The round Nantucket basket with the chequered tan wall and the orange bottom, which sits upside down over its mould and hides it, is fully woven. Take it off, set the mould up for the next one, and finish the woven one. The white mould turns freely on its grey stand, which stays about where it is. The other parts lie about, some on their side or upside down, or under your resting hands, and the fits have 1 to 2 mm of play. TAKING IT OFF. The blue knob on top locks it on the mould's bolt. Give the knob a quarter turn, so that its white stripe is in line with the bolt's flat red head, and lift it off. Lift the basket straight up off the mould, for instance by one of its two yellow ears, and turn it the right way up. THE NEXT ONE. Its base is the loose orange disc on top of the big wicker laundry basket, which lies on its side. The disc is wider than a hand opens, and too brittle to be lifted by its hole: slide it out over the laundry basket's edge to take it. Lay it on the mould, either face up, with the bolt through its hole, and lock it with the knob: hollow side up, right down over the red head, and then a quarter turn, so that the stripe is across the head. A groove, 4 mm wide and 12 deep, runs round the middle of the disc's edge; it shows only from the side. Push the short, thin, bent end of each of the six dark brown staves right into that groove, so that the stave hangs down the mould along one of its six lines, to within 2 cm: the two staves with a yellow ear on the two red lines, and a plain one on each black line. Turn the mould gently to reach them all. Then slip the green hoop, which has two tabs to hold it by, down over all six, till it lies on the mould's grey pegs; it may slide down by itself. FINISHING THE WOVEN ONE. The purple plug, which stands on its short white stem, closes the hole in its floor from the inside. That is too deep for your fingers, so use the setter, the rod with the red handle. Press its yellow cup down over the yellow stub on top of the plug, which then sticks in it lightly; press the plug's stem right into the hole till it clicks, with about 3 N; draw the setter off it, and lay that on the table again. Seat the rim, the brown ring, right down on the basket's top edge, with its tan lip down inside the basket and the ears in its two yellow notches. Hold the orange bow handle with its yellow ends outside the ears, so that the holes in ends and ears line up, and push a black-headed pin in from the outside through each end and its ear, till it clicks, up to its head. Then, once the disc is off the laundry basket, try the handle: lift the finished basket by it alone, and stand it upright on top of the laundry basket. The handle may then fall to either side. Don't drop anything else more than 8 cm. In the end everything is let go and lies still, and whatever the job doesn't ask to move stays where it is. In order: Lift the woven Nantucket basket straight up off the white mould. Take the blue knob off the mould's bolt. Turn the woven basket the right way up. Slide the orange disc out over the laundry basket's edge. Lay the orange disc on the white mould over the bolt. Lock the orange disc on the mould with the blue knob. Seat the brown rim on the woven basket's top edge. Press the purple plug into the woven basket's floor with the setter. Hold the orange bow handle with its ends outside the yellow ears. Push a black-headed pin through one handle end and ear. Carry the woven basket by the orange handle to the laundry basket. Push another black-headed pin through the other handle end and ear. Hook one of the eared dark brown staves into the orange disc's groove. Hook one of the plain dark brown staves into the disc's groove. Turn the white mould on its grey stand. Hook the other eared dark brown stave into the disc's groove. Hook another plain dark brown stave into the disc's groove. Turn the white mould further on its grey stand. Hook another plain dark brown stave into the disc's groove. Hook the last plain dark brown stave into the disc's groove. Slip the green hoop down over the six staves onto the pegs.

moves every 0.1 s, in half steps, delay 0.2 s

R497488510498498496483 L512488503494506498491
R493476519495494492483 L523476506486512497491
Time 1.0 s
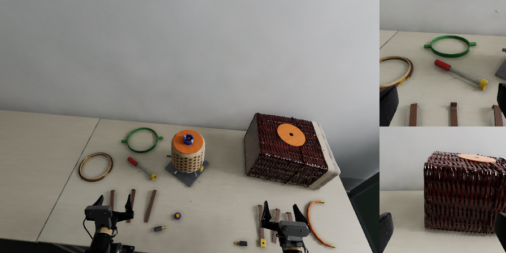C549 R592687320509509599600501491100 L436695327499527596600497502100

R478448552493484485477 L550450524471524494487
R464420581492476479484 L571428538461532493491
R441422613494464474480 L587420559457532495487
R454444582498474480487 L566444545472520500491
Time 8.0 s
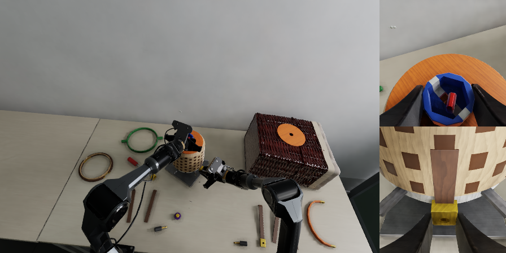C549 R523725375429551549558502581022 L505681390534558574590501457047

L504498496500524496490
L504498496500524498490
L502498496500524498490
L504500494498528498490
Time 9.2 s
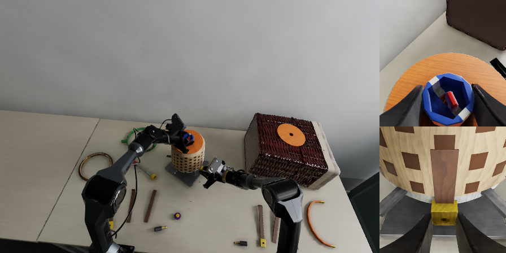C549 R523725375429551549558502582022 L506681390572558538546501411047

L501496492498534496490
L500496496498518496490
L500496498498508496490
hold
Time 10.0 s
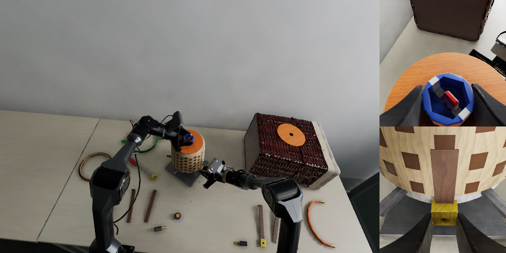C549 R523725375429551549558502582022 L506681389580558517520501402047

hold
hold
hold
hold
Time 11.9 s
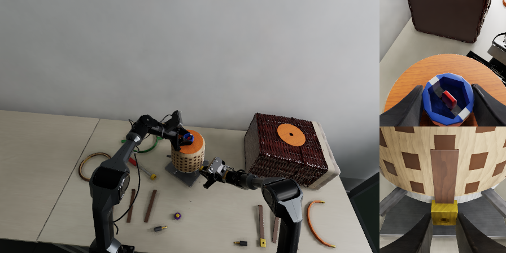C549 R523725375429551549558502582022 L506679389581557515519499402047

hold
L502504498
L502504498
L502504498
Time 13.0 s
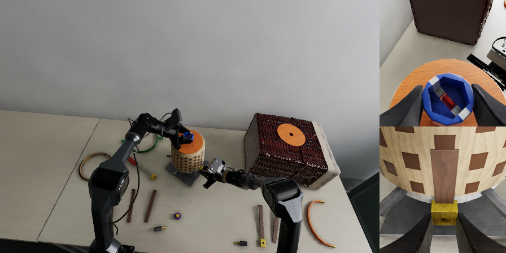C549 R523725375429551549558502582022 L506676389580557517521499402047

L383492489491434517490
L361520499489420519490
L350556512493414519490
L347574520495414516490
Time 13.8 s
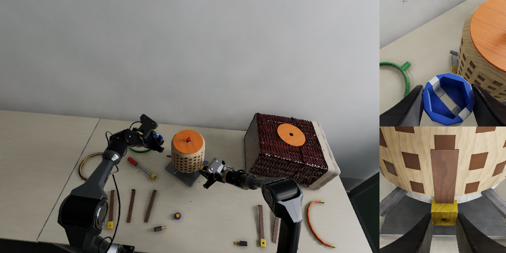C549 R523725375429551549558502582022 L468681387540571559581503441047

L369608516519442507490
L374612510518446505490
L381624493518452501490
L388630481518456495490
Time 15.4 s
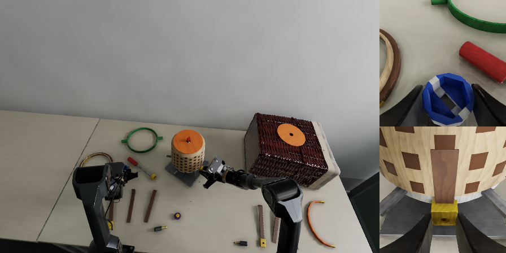C549 R523725375429551549558502582022 L422737381489556582599501513047

L502510494
L502508494
L500506494
L500502498
hold
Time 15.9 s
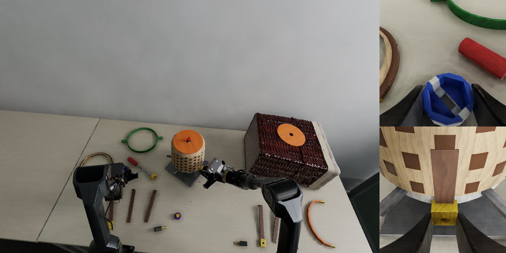C549 R523725375429551549558502582022 L423738380490557582599501512047

hold
hold
R498496500502500502490 L500502500500500500518
R498494500502500504490 L500500500500500500518
R498490500504500506490 L501496492500500500515
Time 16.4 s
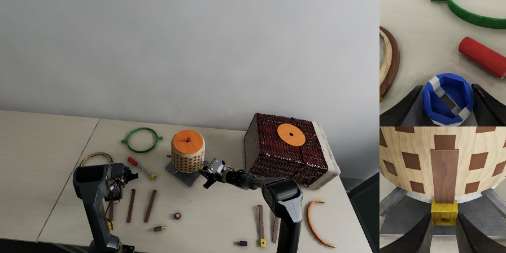C549 R523725375429551549558502582022 L423738380490557582599501512048

R496488500505500508490 L503490484
R496488498505500508490 L504484476
R494488498505498508490 L504476478
R494488498503498508490 L503474482
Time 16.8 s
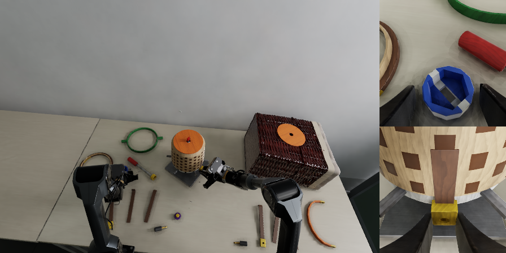C549 R523725376430550550558501581022 L423738378490558581599501512064

R494488498502498506490 L503476486
R496488498502498506490 L501478488
R496488498502498506490 L501484492
R496488498502498506490 L501486492
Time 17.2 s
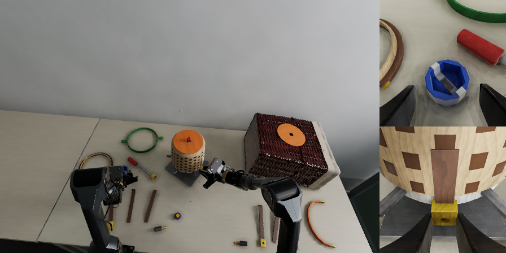C549 R523725376429550550558501581022 L424736374490558581599501512064

R496488498 L501486490
R496488500 L501484488
R498490500 L501486492
R498490500 L500488496
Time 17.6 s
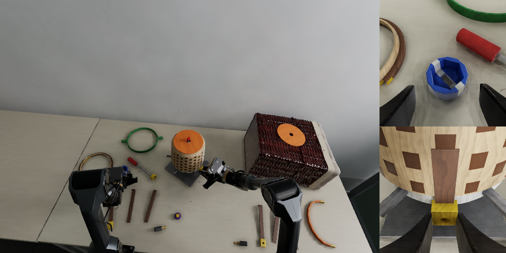C549 R523725375429549550558502581022 L424735372490558581599501512064

R498490500 L500490500
R498492502 L500490502
R498492502 L500490502
R498494502 L500490502
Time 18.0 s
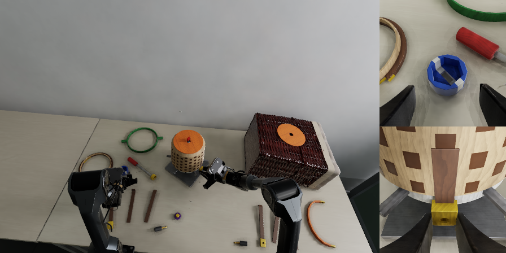C549 R523725375428549550558503581022 L424734371490558581599501512064

R498494502 L500494502
R498494502
R498494502
R498494502
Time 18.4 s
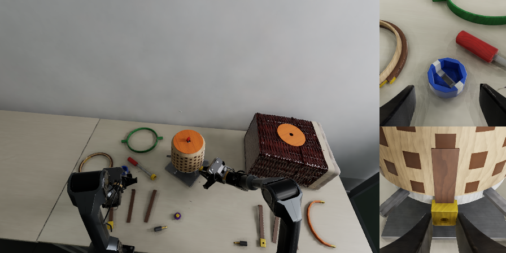C549 R523725375428548550558503581022 L424733372490557582599501512064

R498496502
R498496502
R498496502
R498496502
R498496502
R498496502
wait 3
R500498500
R500496500500500502490
R500494502502500504490
R498490500
R496486500504500506490
R496482500507500507490
R496478500507500509490
R496474500507500511490
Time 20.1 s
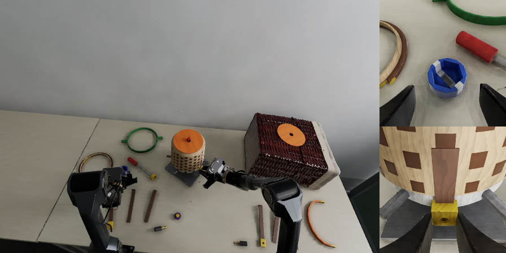C549 R523724375428548550558502582022 L424733372490557582599501512064

R496476500505500512490
R494474500505500512490
R494470500507500511490
R494470500507500513490
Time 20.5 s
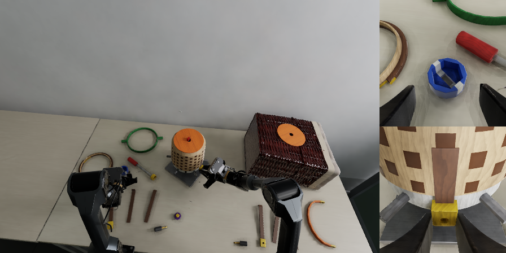C549 R523723376427545551558501582022 L424733372490557582599501512064

R494466500507500513490
R492462501509500513490
R492458501509500513490
R492456501509500513490
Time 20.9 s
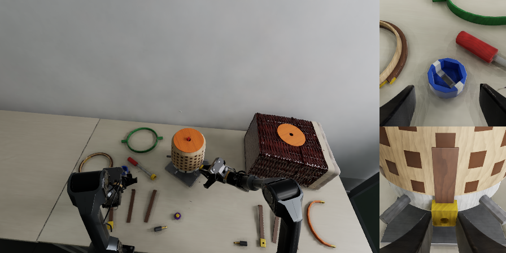C549 R523722375426543552558501581022 L424733372490557582599501512064

R494460500507498513490
R494464502507498511490
R494468500505500512490
R492470501505498510490
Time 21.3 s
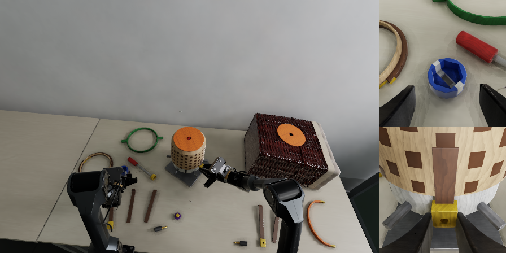C549 R523720376425541553558501581022 L424733372490557582599501512064

R492472501505498510490
R494474500505500510490
R492476501505500510490
R494476500505498510490
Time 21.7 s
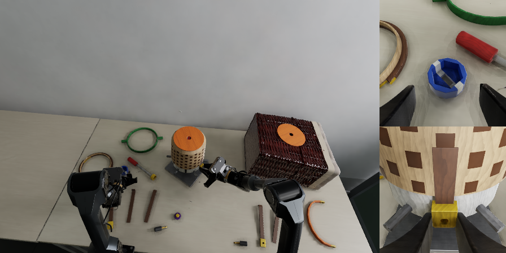C549 R523719376425540553558501581022 L424733372490557582599501512064

R496478500503500508490
R496482502502500506490
R496492500
R496502500
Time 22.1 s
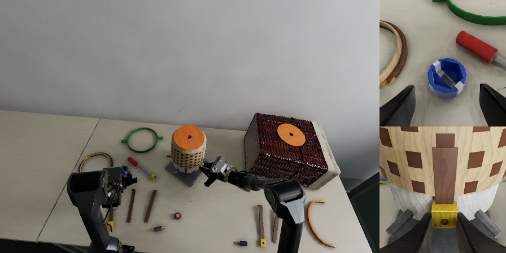C549 R523716376424536554558501582022 L424733372490557582599501512064

R496504500
R496504500
R498496500
R500490500
R500478498
R500476498
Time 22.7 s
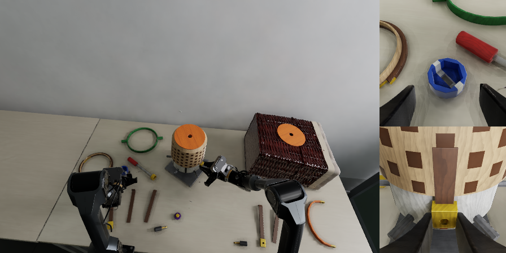C549 R523714376423535554558500582022 L424733372490557582599501512064

R500470496494500496490 L511482507506508504500
R500468496491500493490 L519466515511518509500
R502458496489500491490 L542424525524536520495
R504450498489502489490 L563392533535550531495
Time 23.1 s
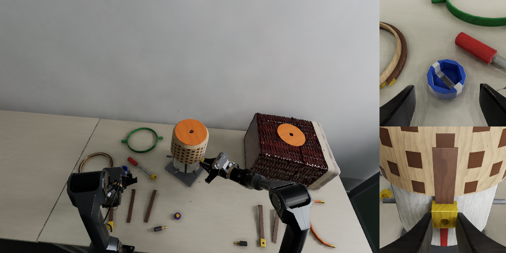C549 R522705376422531554557501582022 L424732372491556582599501510064

R506444498489504487490 L579366534543558541494
R510440499487506487490 L589356531548562546500
R510442497485508489490 L598350522552562550495
R514448495483510491490 L602348518556562550500
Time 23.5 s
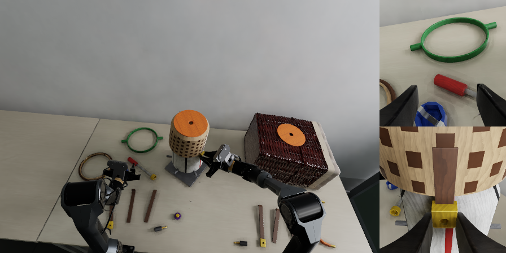C549 R521689375420529552554501584022 L433715377506540592598517486057

R506452471478512504490 L605348506558560552495
R498450450473512518490 L606348496560558551500
R494448422468510533490 L609350481562554551500
R492452404463508543490 L608352473564552549500
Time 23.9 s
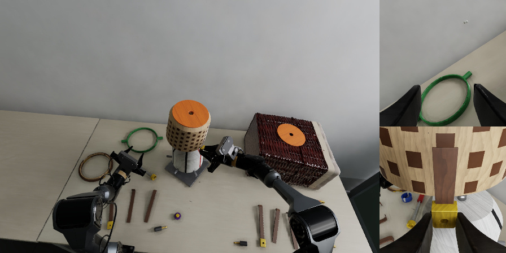C549 R519672369417528548552507585022 L449691380531516594579550465051

R498454396458506551490 L607358459564550549494
R504454393456506556490 L604360450566548549494
R518458394455504560490 L601366438568546551500
R526464394453502560490 L601370428568546551500
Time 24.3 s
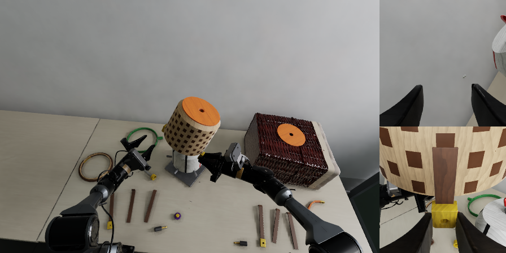C549 R517656349410510543543533584022 L466667376556497583551580468046

R542472396451498562490 L596376416570544549500
R552480400449496562490 L593382408570542549500
R561494413451494560490 L584388399572538548500
R566506425450492556490 L580392393572536546500
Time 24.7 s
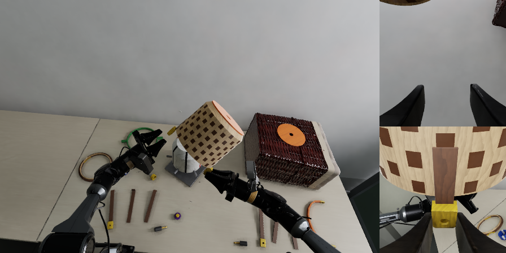C549 R521642326410480538518563576022 L481645365578488562520598494045

R555522456459496539490 L568402390570532545500
R538532479466498525490 L559408389570530543500
R514540505474502506490 L541430412555522534500
R498544520481504493490 L527450434542516525500
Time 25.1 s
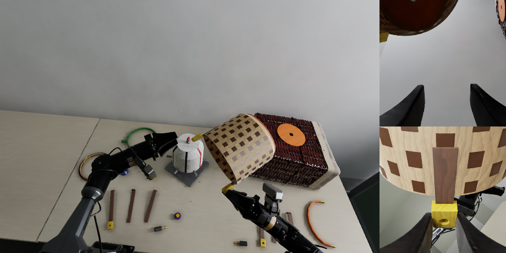C549 R532636310418457537488576563022 L493629350590490541499596527045

R490546527485506487490 L513474465523508514500
R486548527487508485490 L507486485513502507500
R484548527489508483490 L504492496
R484548527488508481490 L502492500
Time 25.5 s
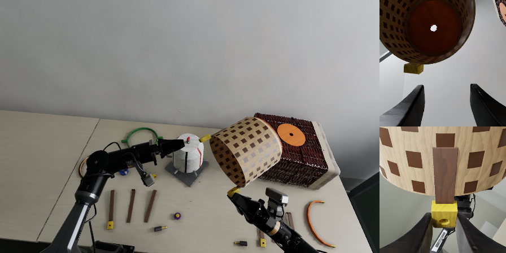C549 R536635307422450537478578558022 L499619337596496528488585552045

R486542525491508483490 L500492502
R489532519493506487490 L500492504
R493522511497502490490 L500492504
R494512504 L500494504
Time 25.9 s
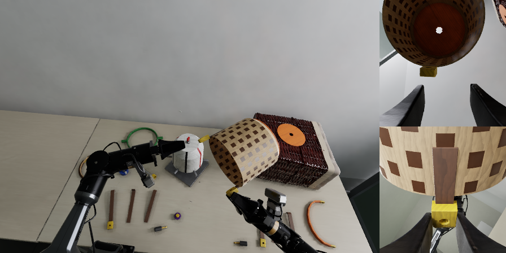C549 R535638309421454541483581556022 L499619337596497527488584553045

R496504502 L500498504
hold
hold
hold
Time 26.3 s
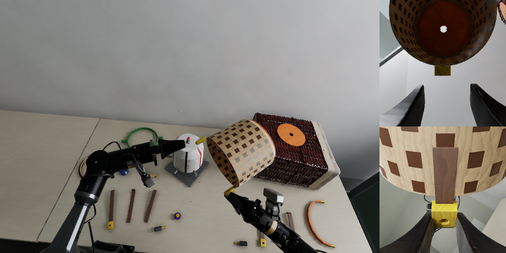C549 R534640310419458542486582556022 L499618337596496528487583554045

R502496498
R502496498
R502496498
R500496498
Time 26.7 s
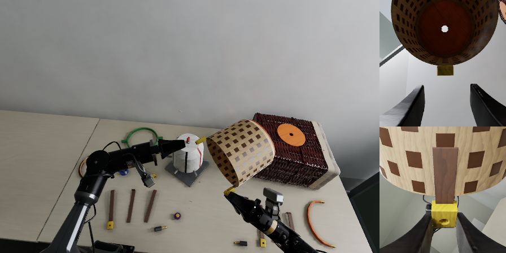C549 R534641310419458542486582555022 L499618337596496528487583554045

hold
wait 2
L506500504
L514498505
L529496510500502502493
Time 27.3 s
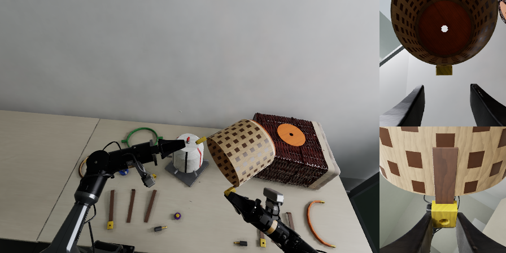C549 R534641310419458542486582555022 L499618337596496528487583554045

L535494515500502502493
L533494515
L527498514
L525500510
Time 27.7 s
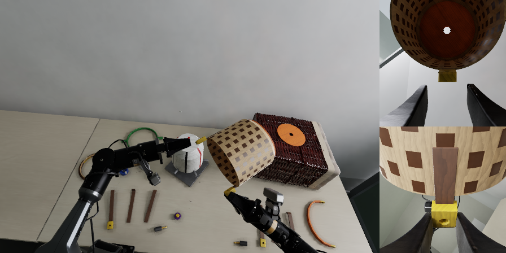C549 R534641310419458542486582556022 L504617338596496527489583554039

L521502510
L519502511
L517502509
L517502507
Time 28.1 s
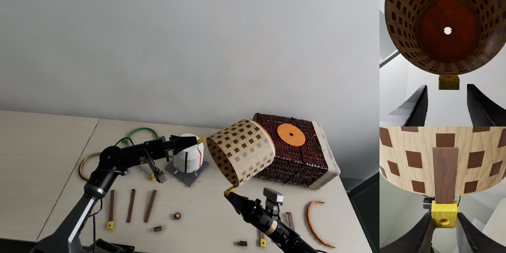C549 R534641310419458542486582556022 L508617339596496527489583554039

L517502507
L513502507
L506502506
L502502506
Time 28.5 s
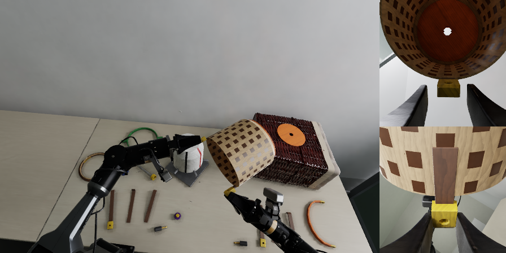C549 R534640310419458542486582556022 L511616340596496527489584554039

L502502504
L502502504
L502504502
L500504502
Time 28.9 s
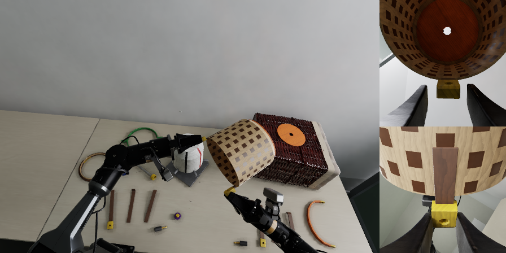C549 R534640310419458542486582556022 L511616340596496527488583554039

hold
hold
hold
hold
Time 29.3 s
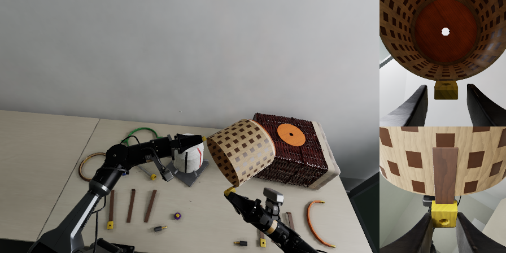C549 R534640310419458542486582556022 L511617340596497527488583554039

L500500500500500500462
L500500500500500500462
L500500500500500500477
L500500500500500500479
L500500500500500500479
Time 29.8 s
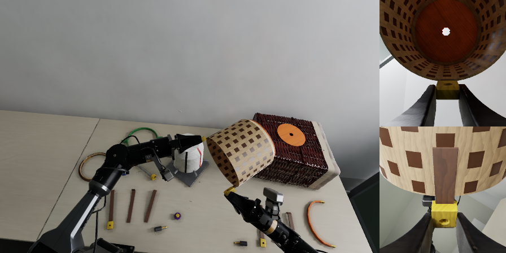C549 R534641310419458542486582556022 L511617340596497527487583555022

L500500500500500500479
R500500500500500500514
R500500500500500500514
R510504497500500500511
R518512495
R532518495496502498505 L500496498
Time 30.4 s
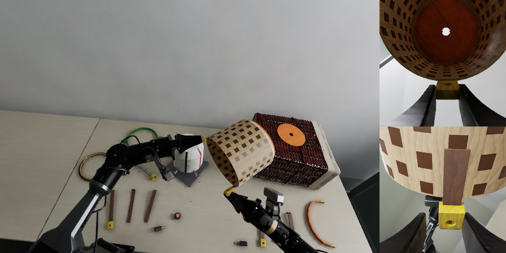C549 R534640310420457541486581558034 L511617341596497527487583554022

R542526497496506496505 L500496498
R545512533497520492507 L498496498
R541496567497532490505 L498496498
R547474611497546488509 L498496498
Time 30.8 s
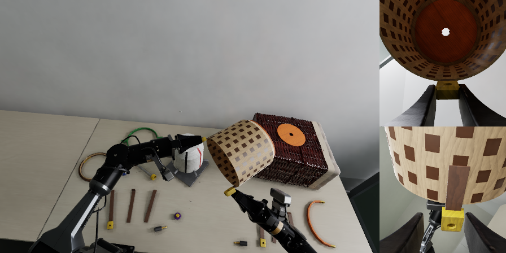C549 R540639310421455543488579561040 L512618341596498527486583555022

R553464642497556484507 L500496498
R565464663495566482509 L503498492
R576462671493570483506 L512502473498512500490
R588466672491570483508 L519504458500520502490
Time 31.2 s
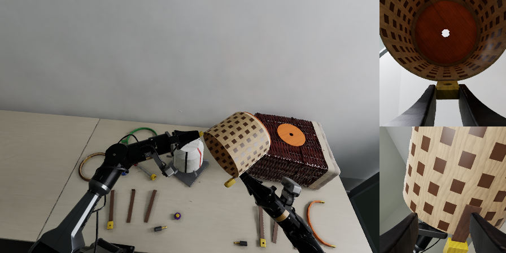C549 R547631323429457556507574567051 L509617346593496535483583553022

R596472671487570483506 L522506454500522502490
R601484664482566481509 L533518461492518499490
R500500500500500500506 L500500500500500500490
R500500500500500500500 L500500500500500500490
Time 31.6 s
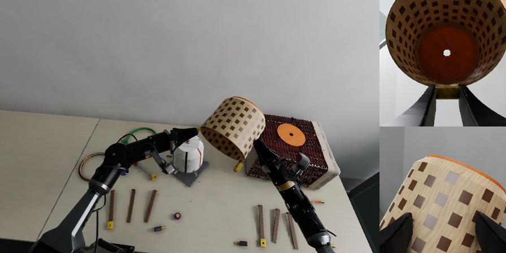C549 R557620344448458574534569563062 L509617347593496537482583552022

R489528491492492505500 L500492494
R496522506492496501500 L498492498
R494522506490496501500 L498490498
R500526498490496503534 L498490498
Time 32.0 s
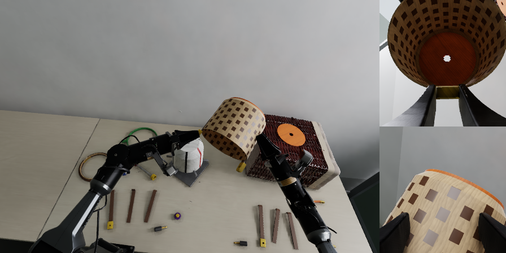C549 R560618347451457576538568563067 L510619346593498536482584551022

R505530492490496503534 L498492498
R519540480490498501519 L496490500
R532548471488502499500 L494490504
R550538498488514497500 L491490511502494498490
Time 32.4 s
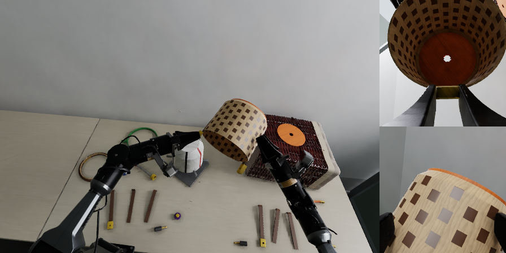C549 R560618345450456574537567564099 L510619345594498534483584552022

R563522529488526497500 L491492513502492498490
R584502576487542493500 L491492513502492498490
R601488608485554491500 L493492511502494498490
R619488633481562489500 L494494506
